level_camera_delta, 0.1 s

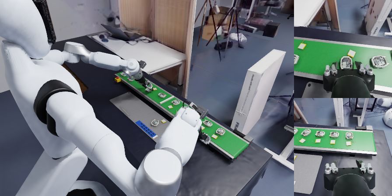R 273 728 685, 43 79 44, 71 0 -70, 65. L 19 783 1220, 38 82 43, 75 0 -66, 61. Camera 854, 0 58 82, 100 -1 0

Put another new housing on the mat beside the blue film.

R500500500500500500501 L499504500500500501465
